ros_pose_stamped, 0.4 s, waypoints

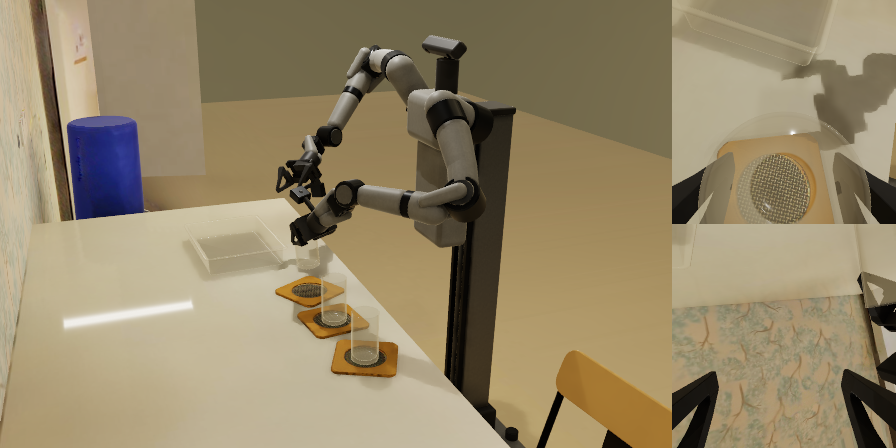R 363 -208 240, 70 54 -47, -51 84 21, 80. L 382 -21 160, 16 -73 -66, -94 -32 13, 62. Camera 931 1690 852, -33 -88 -34, -94 35 0
right_pose: {position: {x: 0.3627, y: -0.2076, z: 0.2400}, orientation: {x: -0.179, y: 0.837, z: 0.223, w: 0.466}}
right_gripper: {position: 0.0800}
left_pose: {position: {x: 0.3817, y: -0.0207, z: 0.1600}, orientation: {x: 0.755, y: -0.511, z: 0.297, w: 0.285}}
left_gripper: {position: 0.0622}

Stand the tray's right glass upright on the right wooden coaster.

right_pose: {position: {x: 0.3637, y: -0.2074, z: 0.2425}, orientation: {x: -0.177, y: 0.836, z: 0.224, w: 0.469}}
right_gripper: {position: 0.0808}
left_pose: {position: {x: 0.3749, y: -0.0151, z: 0.1313}, orientation: {x: 0.751, y: -0.519, z: 0.319, w: 0.256}}
left_gripper: {position: 0.0496}
